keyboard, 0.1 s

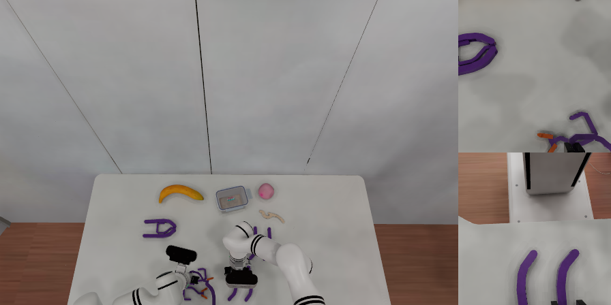R 39 1301 217, 0 98 -21, -100 0 2, 26. L -132 1277 218, 7 96 26, 97 0 -25, 5. Camera 1351, 1 87 50, 100 -1 0

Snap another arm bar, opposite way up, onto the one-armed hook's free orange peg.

R> f7 s3 x1 L> x5
